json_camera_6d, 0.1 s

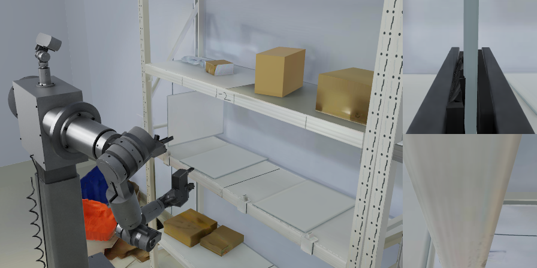R -49 226 2270, 44 -30 85, 1 94 33, 93. L -170 23 2451, 79 -38 48, 59 28 -76, 4. Base. Camera 961, 0 -94 -34
{"right": {"position": [-0.049, 0.226, 2.270], "rotation": [0.898, 0.136, -0.418, 0.012, 0.943, 0.332], "gripper": 0.093}, "left": {"position": [-0.170, 0.023, 2.451], "rotation": [-0.151, -0.883, -0.444, 0.594, 0.278, -0.755], "gripper": 0.004}, "base": [0.000, 0.000, 0.000]}

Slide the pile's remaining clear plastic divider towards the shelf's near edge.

{"right": {"position": [-0.043, 0.225, 2.275], "rotation": [0.899, 0.142, -0.415, 0.007, 0.941, 0.338], "gripper": 0.093}, "left": {"position": [-0.170, 0.023, 2.451], "rotation": [-0.151, -0.883, -0.444, 0.593, 0.278, -0.755], "gripper": 0.000}, "base": [0.000, 0.000, 0.000]}
